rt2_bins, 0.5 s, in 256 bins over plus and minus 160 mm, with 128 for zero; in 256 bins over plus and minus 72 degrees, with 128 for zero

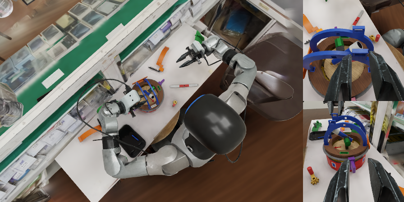R 264 -180 159, 22 96 -17, 98 -22 0, 20. L 250 49 161, -19 -84 -51, -97 23 -1, 18. Camera 82 155 919, 18 -16 -97, -67 -74 0

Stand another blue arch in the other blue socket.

0 128 128 128 128 128 128 193 128 128 123 128 128 128 255
